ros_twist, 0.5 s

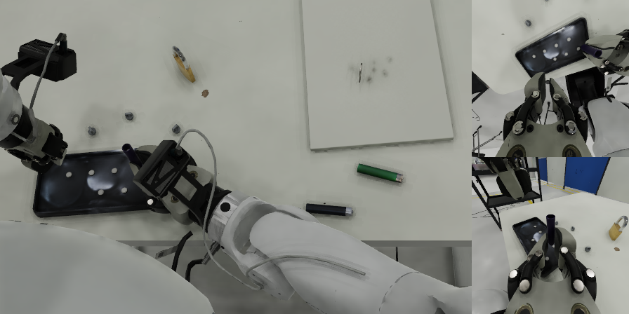R 388 111 67, 47 88 0, 88 -47 0, 12. L 368 206 122, 16 -5 -99, -29 -96 0, 7. Camera 3 -215 860, 44 21 -87, 12 -98 -17

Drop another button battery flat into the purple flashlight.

right_twist: {linear: {x: 0.000, y: 0.000, z: 0.000}, angular: {x: 0.00, y: 0.00, z: 0.00}}
right_gripper: {position: 0.000}
left_twist: {linear: {x: 0.024, y: -0.097, z: 0.021}, angular: {x: 0.00, y: 0.00, z: -0.23}}
left_gripper: {position: 0.000}
